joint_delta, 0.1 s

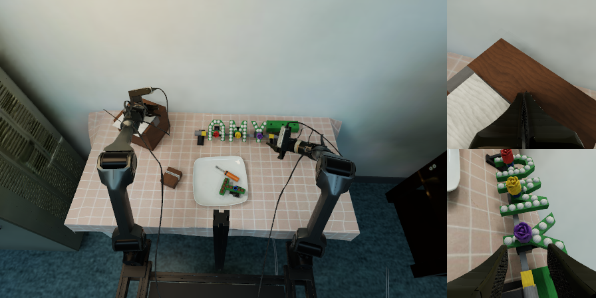R joints -14 118 -63 -87 -57 -5, 459 -220 107, 57 72 -40, 71 -18 68, 42. L joints 5 117 -93 14 22 -24, 570 355 161, 72 19 -67, 27 -96 1, 0. Camera -190 -1 1019, 54 -1 -84, 1 -100 2

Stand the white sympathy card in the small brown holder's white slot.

R500500500500500500501 L510500503501506504500
